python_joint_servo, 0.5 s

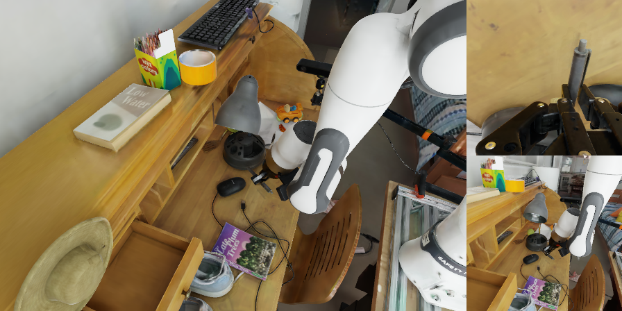R joints 9 31 -14 -147 4 199 22, 498 -90 58, 33 -16 -93, 48 88 2, 15. Camera 341 440 776, 30 -61 -74, -90 -44 0
arm.servo_j([0.151, 0.539, -0.249, -2.571, 0.070, 3.469, 0.379])
arm.gripper.move(0.015)

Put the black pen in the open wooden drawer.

arm.servo_j([0.168, 0.499, -0.263, -2.608, 0.074, 3.462, 0.359])
arm.gripper.move(0.000)
